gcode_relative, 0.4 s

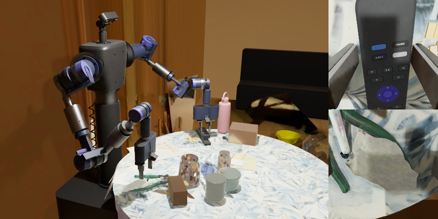R 410 -480 98, -1 1 -100, -2 -100 -1, 90. L 543 158 58, 0 0 -100, -87 -49 0, 47. Camera 934 -1678 878, -32 88 -34, 94 34 0

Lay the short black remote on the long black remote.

T2 G91 G1 X-2.5 Y-5.0 Z-6.7 A0.0 B0.0 C0.0 S39.6
